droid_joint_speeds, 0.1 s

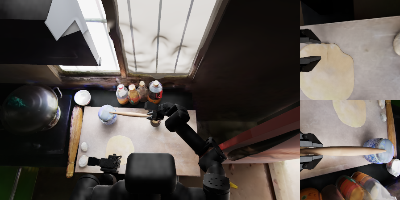R joints -30 -20 46 -98 16 50 67, 444 5 144, 5 57 -82, 100 -9 0, 18. L joints 45 12 -13 -136 89 -14 82, 165 205 66, 11 -1 -99, 99 -6 11, 28. Camera 77 7 1286, 39 0 -92, 2 -100 1

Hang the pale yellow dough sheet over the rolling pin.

[0.00, 0.00, 0.00, 0.00, 0.00, 0.00, 0.00, 1.00, -0.01, 0.07, -0.09, 0.13, 0.04, -0.10, -0.16, 0.75]
